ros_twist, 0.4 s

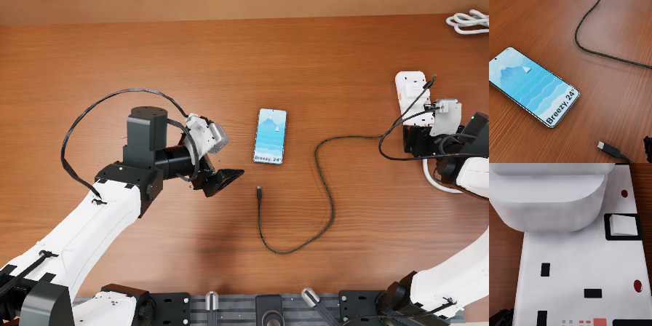R 403 -395 19, 76 0 -66, -1 -100 -1, 69. L 300 66 142, 32 -79 -52, -90 -43 9, 88. Camera 59 24 770, 33 2 -94, -1 -100 -2

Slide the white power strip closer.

right_twist: {linear: {x: 0.004, y: 0.000, z: 0.002}, angular: {x: 0.00, y: 0.00, z: 0.01}}
right_gripper: {position: 0.028}
left_twist: {linear: {x: 0.018, y: -0.074, z: -0.029}, angular: {x: -0.06, y: -0.02, z: -0.39}}
left_gripper: {position: 0.088}
